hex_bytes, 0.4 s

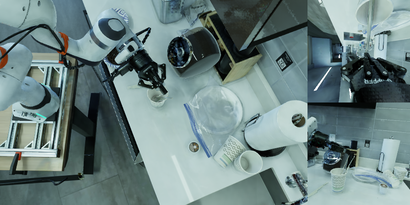R 34 844 308, 61 31 -73, 77 0 64, 5. Camera 1071, 0 95 30, 100 0 0

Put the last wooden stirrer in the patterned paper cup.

8018047FE800800800FFF
